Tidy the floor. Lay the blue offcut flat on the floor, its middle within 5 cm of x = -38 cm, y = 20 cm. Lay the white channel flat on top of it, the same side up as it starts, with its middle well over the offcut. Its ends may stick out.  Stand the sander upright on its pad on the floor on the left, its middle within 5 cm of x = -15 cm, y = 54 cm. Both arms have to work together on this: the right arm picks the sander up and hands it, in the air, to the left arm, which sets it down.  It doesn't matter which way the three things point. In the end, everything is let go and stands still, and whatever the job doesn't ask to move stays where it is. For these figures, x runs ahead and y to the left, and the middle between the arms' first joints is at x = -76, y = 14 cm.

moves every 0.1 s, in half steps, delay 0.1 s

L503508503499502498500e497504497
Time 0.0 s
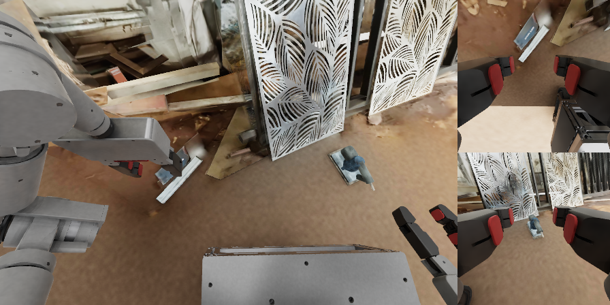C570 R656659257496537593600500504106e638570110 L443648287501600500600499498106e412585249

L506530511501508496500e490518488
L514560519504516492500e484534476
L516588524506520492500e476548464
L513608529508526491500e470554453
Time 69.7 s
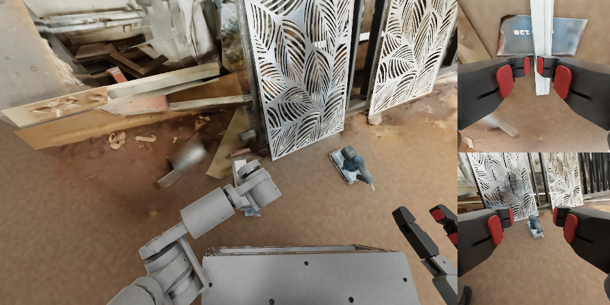C570 R656659257496537593600500504106e638570110 L513731281501600500508500400028e462619234

hold
hold
hold
hold
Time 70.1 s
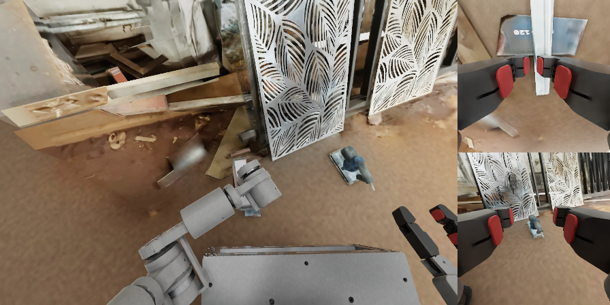C570 R656659257496537593600500504106e638570110 L513731281501600500508500400028e462619234

hold
hold
hold
hold
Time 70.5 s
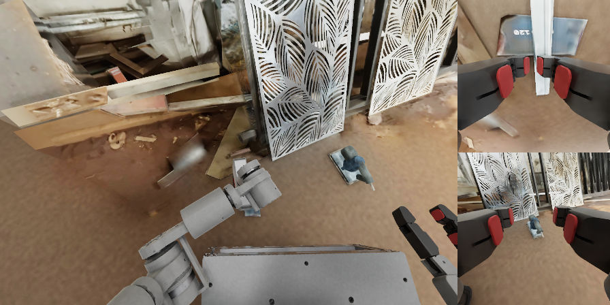C570 R656659257496537593600500504106e638570110 L513731281501600500508500400027e462619234

hold
hold
hold
hold
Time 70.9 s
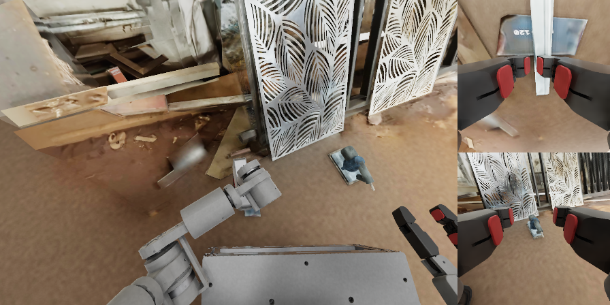C570 R656659257496537593600500504106e638570110 L513731281501600500508500400027e462619234

hold
hold
hold
hold
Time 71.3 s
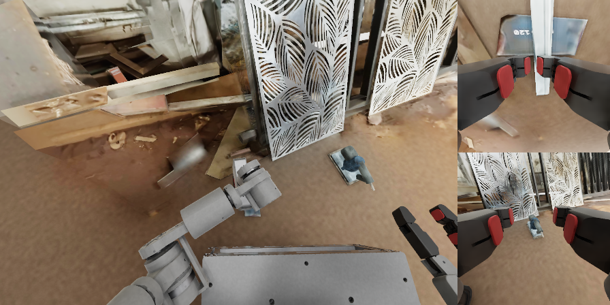C570 R656659257496537593600500504106e638570110 L513731281501600500508500400027e462619234

hold
L500494500
L500486500500500500505
L499474498498500501507
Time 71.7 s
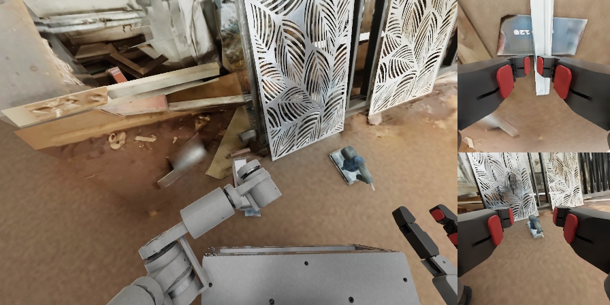C570 R656659257496537593600500504106e638570110 L513731281501600500508500400031e462619234

L498464501
L498478501
L501494502502500499512
hold
